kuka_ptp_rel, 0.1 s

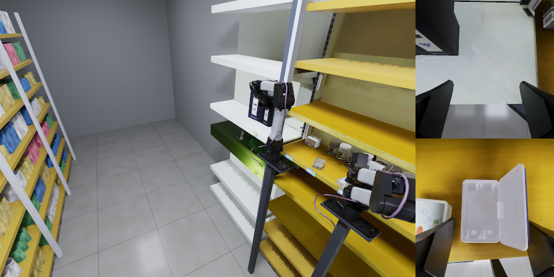R joints 39 34 5 -11 37 24, 205 -179 39, 85 -8 -52, -7 -100 4, 86. L joints 76 89 80 -64 55 66, 190 504 220, 83 -2 -55, 0 -100 4, 87. Camera -804 -465 719, 39 78 -49, 89 -45 0

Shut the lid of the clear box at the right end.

R: PTP_REL {A1 0.07, A2 0.05, A3 -0.06, A4 0.10, A5 0.06, A6 0.06}
R: GRIP(87.0)
